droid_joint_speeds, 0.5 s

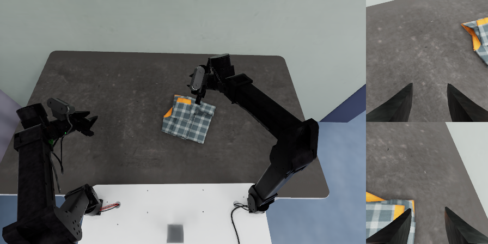R joints 24 96 81 -21 -18 -51, 435 -64 211, 54 59 -59, 83 -30 46, 35. L joints 28 56 46 -39 46 40, 283 305 198, 71 -43 -56, -51 -86 2, 36. Camera -98 -17 832, 49 -2 -87, -1 -100 1

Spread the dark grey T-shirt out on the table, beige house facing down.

[-0.03, 0.26, 0.05, -0.02, -0.10, 0.01, 0.59, 0.00, 0.00, 0.00, 0.00, 0.00, 0.00, 0.59]
